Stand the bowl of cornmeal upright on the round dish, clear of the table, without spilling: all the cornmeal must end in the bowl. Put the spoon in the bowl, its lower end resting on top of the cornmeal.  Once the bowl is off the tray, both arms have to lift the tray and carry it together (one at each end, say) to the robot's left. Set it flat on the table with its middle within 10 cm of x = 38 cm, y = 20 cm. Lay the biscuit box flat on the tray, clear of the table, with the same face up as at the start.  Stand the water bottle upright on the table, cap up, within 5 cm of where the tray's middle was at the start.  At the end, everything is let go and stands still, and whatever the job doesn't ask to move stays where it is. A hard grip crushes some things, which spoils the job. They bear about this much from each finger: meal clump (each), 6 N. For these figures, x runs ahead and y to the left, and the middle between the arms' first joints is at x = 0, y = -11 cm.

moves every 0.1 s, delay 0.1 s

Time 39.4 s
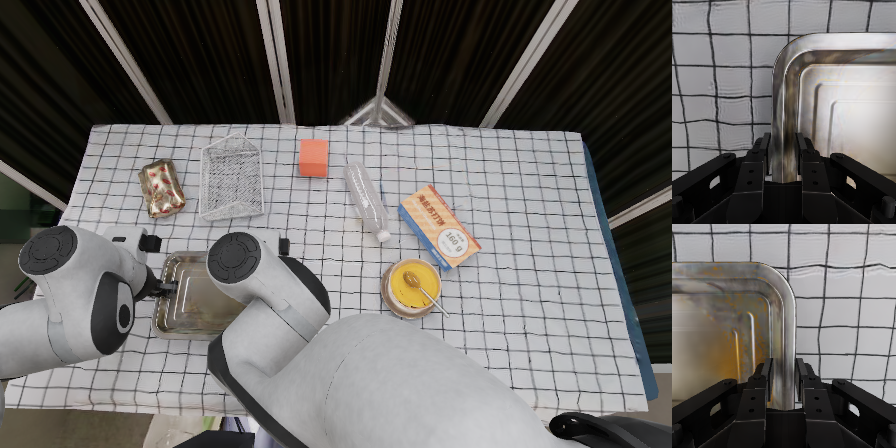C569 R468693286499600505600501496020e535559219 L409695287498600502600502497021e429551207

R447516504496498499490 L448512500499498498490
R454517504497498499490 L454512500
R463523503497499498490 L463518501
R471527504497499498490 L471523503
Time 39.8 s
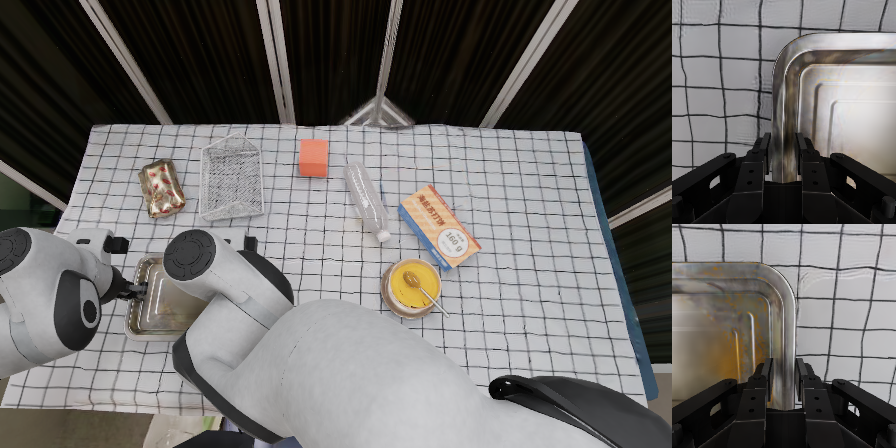C569 R454694286498600504600502499019e529563224 L395696286499600502600501500021e424551209

R481526504497500498490 L481522505
R487529505497500498490 L488524506
R491529505497501498490 L491524506
R492529504497501499490 L492523506
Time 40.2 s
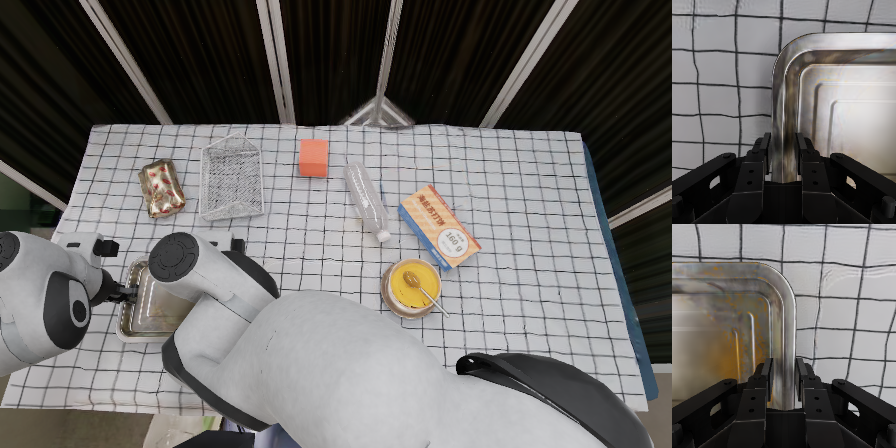C569 R449698286499600504600501500019e526567227 L390700285499600501600501501021e420553213

R493525504 L493519506
R493524505 L493517506
R493523505 L494516506
R494523505 L494516506
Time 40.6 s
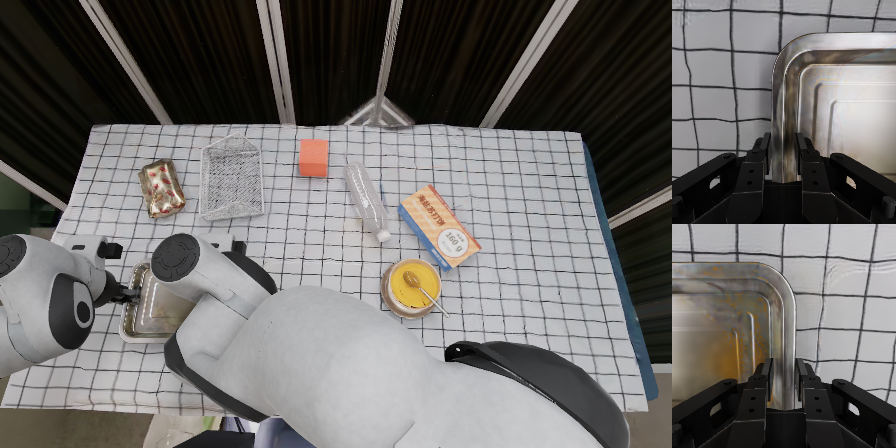C569 R449702286500600502600500499019e525568229 L390704285500600500600500500021e417554216

R494524505 L494517506
R494525505 L495518505
R495523505 L495516506
R495520505 L495513506
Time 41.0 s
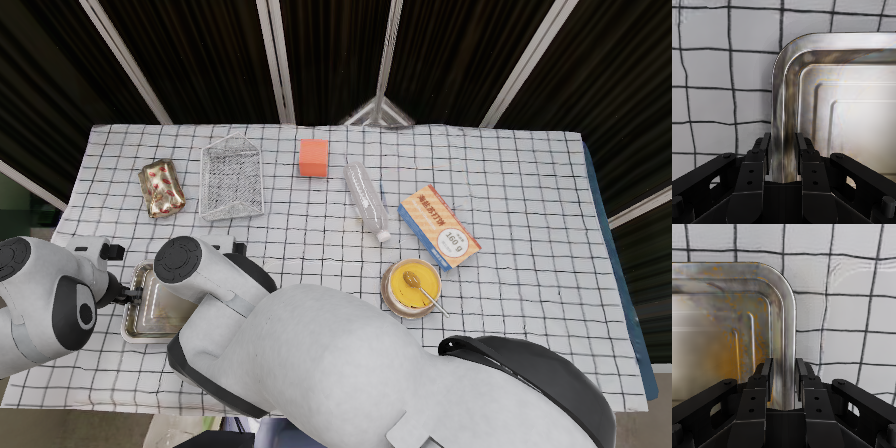C569 R448704286499600502600501499019e524570230 L389706285500600500600500500021e416555218

R495517506 L495510506
R495515506 L495508506
R495514506 L495507506
R496514504 L496507505
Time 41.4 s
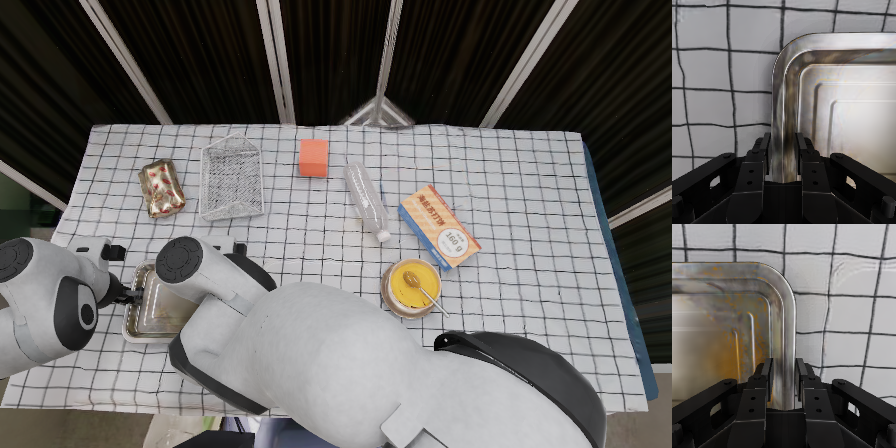C569 R448706286499600502600501499019e523571231 L389708286500600501600500500021e415556220

R497512503 L498506504
R499508501 L500503502
R500504500
L501497500
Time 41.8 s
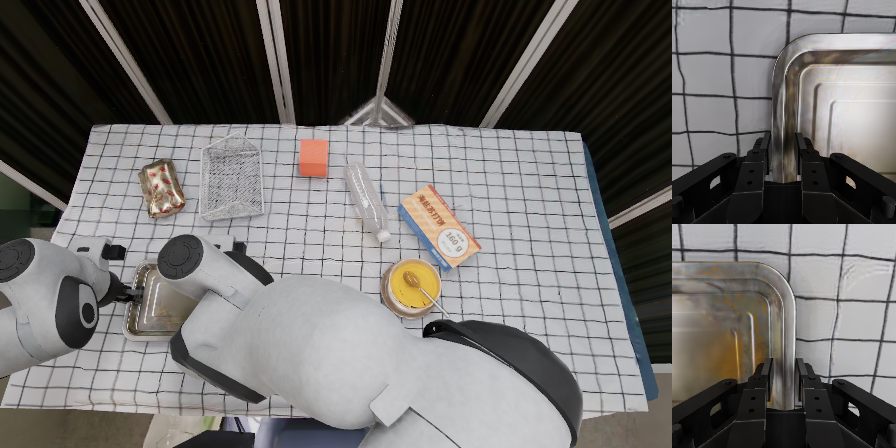C569 R447709287499600501600501499020e522573234 L388710287500600501600500500020e413557222

R501497499 L501496499
R501497498 L501496499
R501497498 L501496498
R501497498 L501496498
R501497498 L501496498
R501497498 L501496498
R501497498 L501497498
R501497498 L501497498
R501497498 L502498497
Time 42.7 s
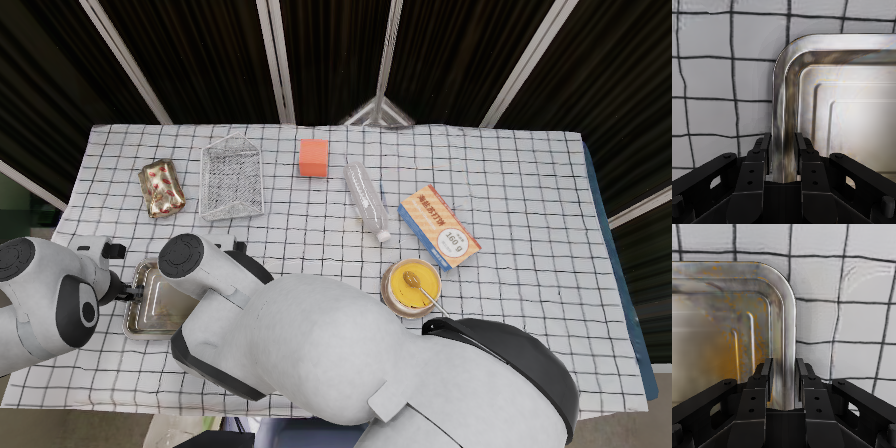C569 R447709288499600501600501499020e522574234 L388710287500600502600500499020e413557222

R501497498 L502499497
R501498498 L502500497
R502498498 L502501497
R502499498 L502502497
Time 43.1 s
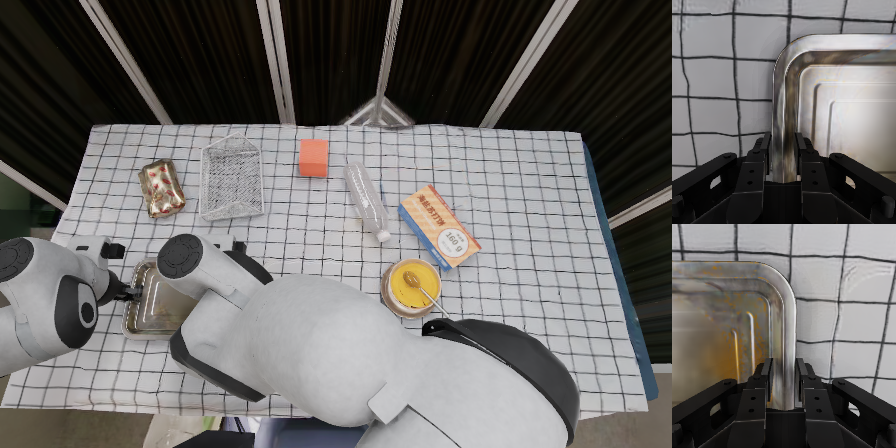C569 R447709288500600501600500499020e522574234 L388709287500600502600500499020e413557221

R502499498 L502502498
L502501498
L501501499
hold
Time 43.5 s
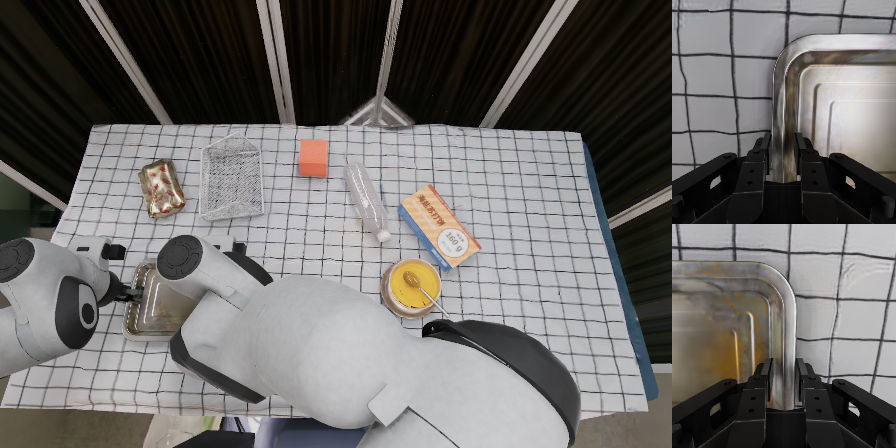C569 R447709287500600501600500499020e522573234 L388709287500600501600500499020e413557221

hold
hold
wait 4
R499498501501500500530 L500500500500499500526
R499498501501500500530 L500499500500499500526
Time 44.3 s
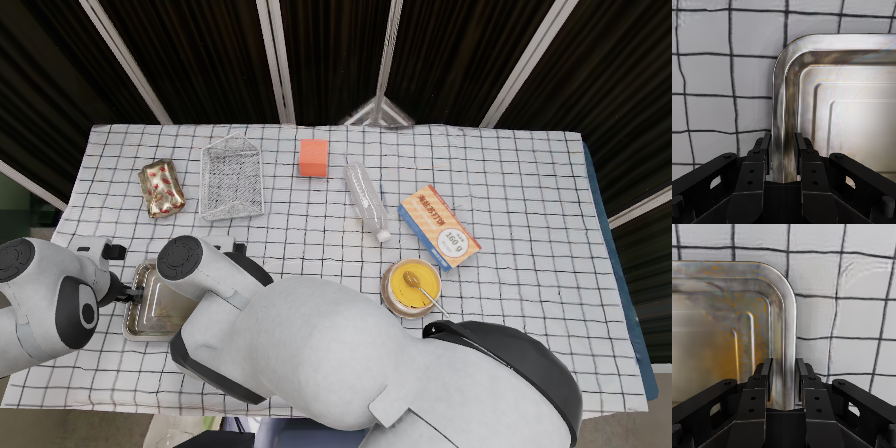C569 R447709287500600501600500499020e522573233 L388709287500600501600500499020e414557221

R499498501501500500530 L500499500500499500526
R500498501500500500523 L500499501500499500518
R501487500500500500511 L500486501500499500506
R502476499 L501472502
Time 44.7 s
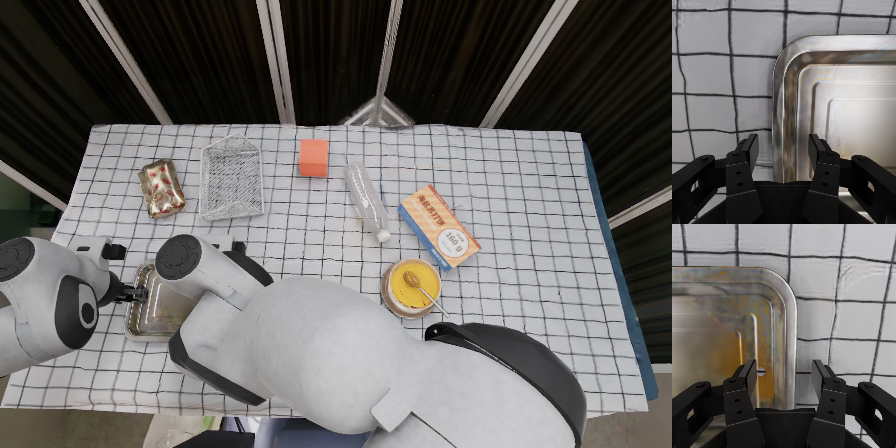C569 R447708287500600502600500499050e522572233 L388709286500600501600500499046e414556220

R512466500499505500500 L512458512501505499500
R521460500499510501500 L523447522502510500500
R529467500498515501500 L532451530503514500500
R533477498497518502500 L536460533503515500500
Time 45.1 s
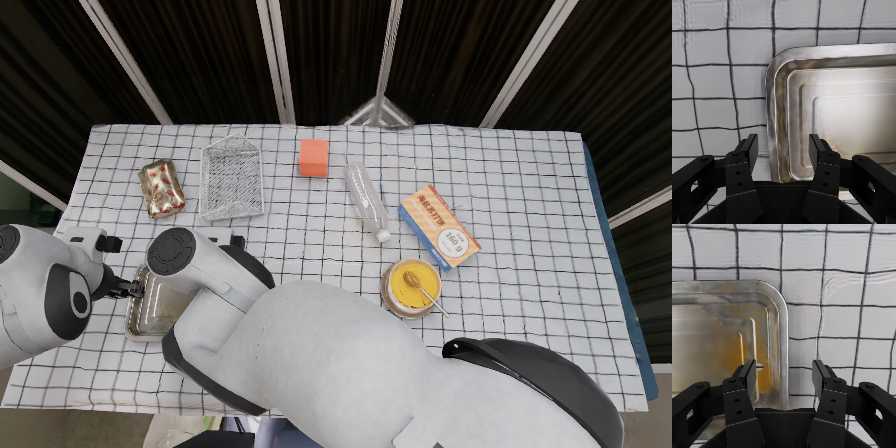C569 R449699289501600504600499495050e525568229 L391698289501600501600499493046e420553214

R533487496497519502500 L536471533502515500500
R524495495496515502500 L526485525501511499500
R523497496497515503500 L524488526501511499500
R523497498497516504500 L524488527501511498500
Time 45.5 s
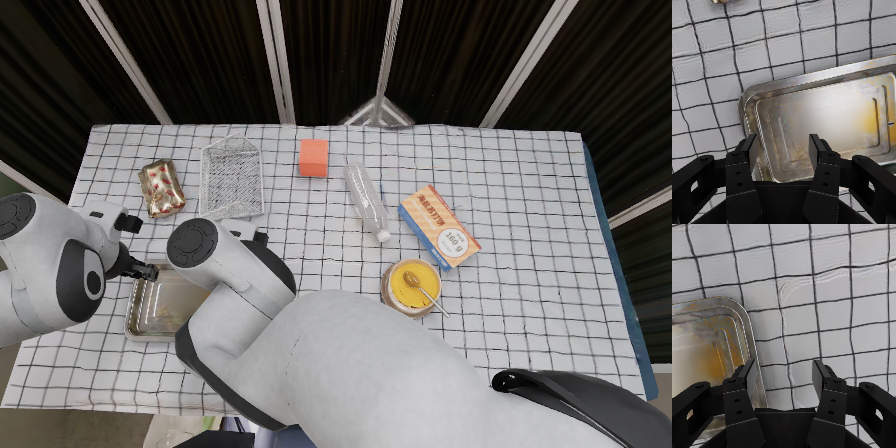C569 R459693289502600504598499480050e530563224 L402688297500600503597501477046e427551208

R526495500498518504500 L528484531502513498500
R520496501498514504500 L523487527502510499500
R521495501498514504500 L526486528502510499500
R521494501498516504500 L529486528501511499500
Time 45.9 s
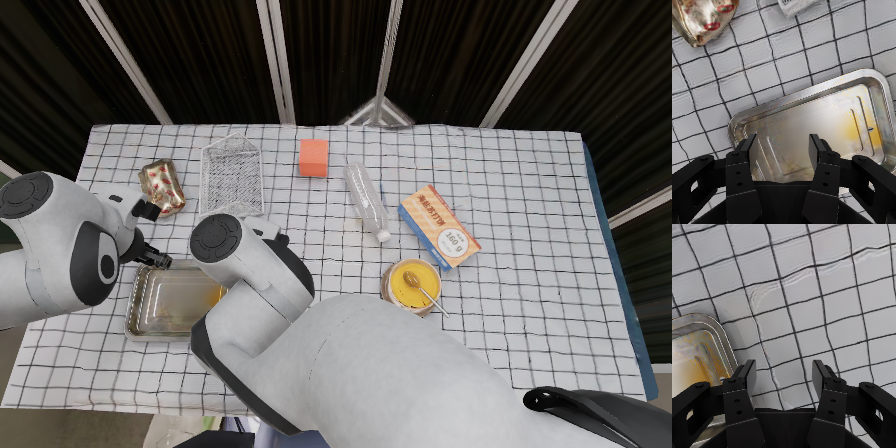C569 R467692290502600502594499467050e533560222 L410684303501600504594500465046e428551209

R524494501499518504500 L533485531501513499500
R519495501499514504500 L526488526501510499500
R521494501499515505500 L528490527501509498500
R522494501499516505500 L530492528501510498500
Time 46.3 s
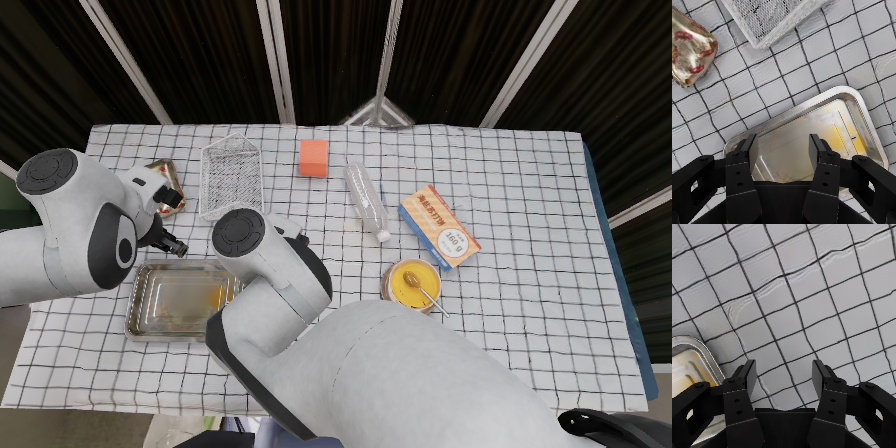C569 R474691290501600502589500455050e536558219 L420679309501600505588501453046e430551209

R525493502499518505500 L534493531501511498500
R520495502499514504500 L529496527501509498500
R523494502500516504500 L531499529501511498500
R525493503500518504500 L532501531501514498500
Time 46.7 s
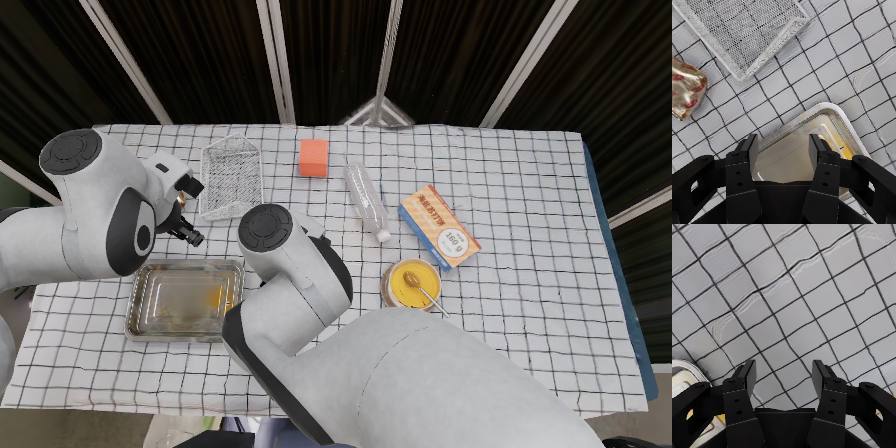C569 R481689291500600502582501443050e539556215 L429674314502600507582502443046e431551209

R524494502500518504500 L530503530501513498500
R530493503499520505500 L534503532501516498500
R534492504499523505500 L536503533501519498500
R528494503500519505500 L528505528500516498500
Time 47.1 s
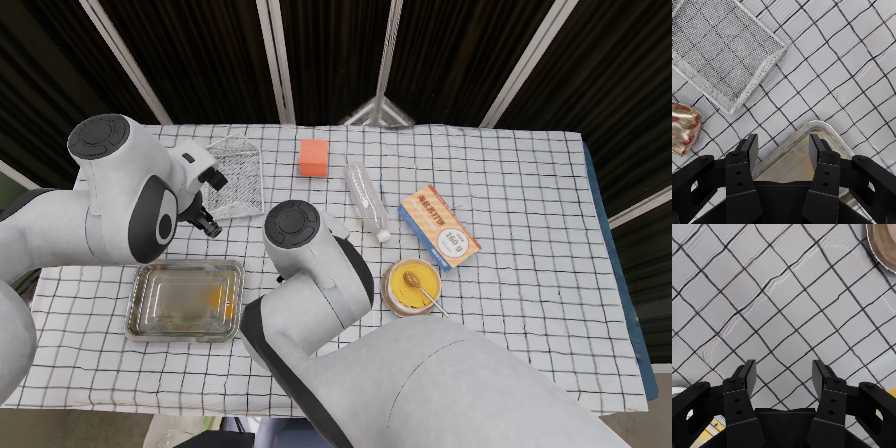C569 R490687292500600502571501430050e542554212 L439672320504600508572503431046e432552212

R530494504500519504500 L530505529500517499500
R530494503500521505500 L532505531501518499500
R524495503500518504500 L527506529501516499500
R527495504500519504500 L531506530501517500500
